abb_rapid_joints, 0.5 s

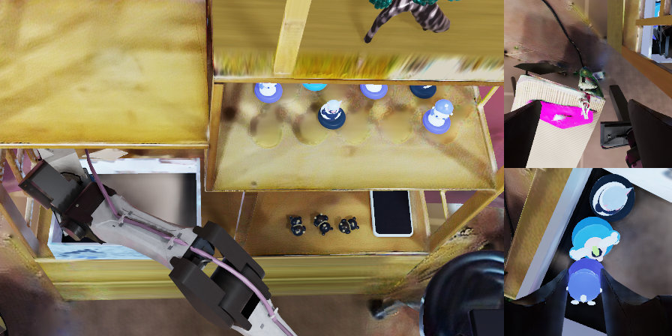R joints 56 134 108 -33 17 25, 338 200 37, 52 23 -82, 43 -90 2, 32. L joints 35 99 124 -93 17 33, 280 391 308, 45 -4 -89, -3 -100 3, 87. Camera -110 -6 1166, 43 -10 -90, -3 -100 9
T_ROB_R: MoveAbsJ [55.7,134.5,108.1,-33.2,17.4,25.1], vmax, fine, tool0;
T_ROB_R: g_MoveTo 31.6;
T_ROB_L: MoveAbsJ [35.4,99.2,124.0,-93.4,17.0,33.3], vmax, fine, tool0;
T_ROB_L: g_MoveTo 87.0;

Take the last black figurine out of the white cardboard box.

T_ROB_R: MoveAbsJ [55.7,133.9,108.0,-33.6,16.9,25.4], vmax, fine, tool0;
T_ROB_R: g_MoveTo 46.6;
